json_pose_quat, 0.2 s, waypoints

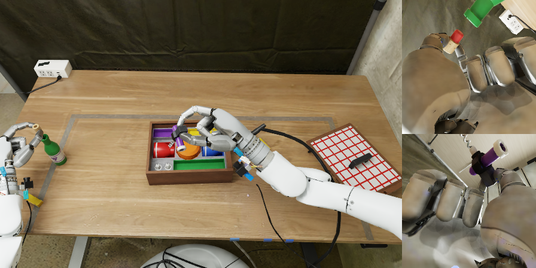R 426 29 361, -24 97 -5, -95 -25 -19, 12, tips -59 -154 224, -57 -175 225, -31 -147 129, -10 -149 125, 9 -156 118. L 566 475 186, 78 -61 -13, 62 78 6, 13, tips -47 154 215, -48 180 218, -20 149 122, 1 151 118, 20 157 110. Camera 26 -13 889, 59 0 -80, -1 -100 0
{"right": {"position": [0.426, 0.029, 0.361], "rotation": [0.475, -0.612, 0.389, 0.498], "gripper": 0.012, "thumb": [-0.059, -0.154, 0.224], "index": [-0.057, -0.175, 0.225], "middle": [-0.031, -0.147, 0.129], "ring": [-0.010, -0.149, 0.125], "little": [0.009, -0.156, 0.118]}, "left": {"position": [0.566, 0.475, 0.186], "rotation": [0.629, 0.265, 0.705, -0.194], "gripper": 0.013, "thumb": [-0.047, 0.154, 0.215], "index": [-0.048, 0.180, 0.218], "middle": [-0.020, 0.149, 0.122], "ring": [0.001, 0.151, 0.118], "little": [0.020, 0.157, 0.110]}}

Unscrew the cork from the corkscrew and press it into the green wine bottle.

{"right": {"gripper": 0.000, "middle": [-0.031, -0.147, 0.130], "little": [0.009, -0.156, 0.117]}, "left": {"position": [0.568, 0.478, 0.180], "rotation": [0.633, 0.254, 0.705, -0.194], "gripper": 0.000, "thumb": [-0.047, 0.153, 0.215], "index": [-0.048, 0.179, 0.218], "middle": [-0.020, 0.150, 0.122]}}
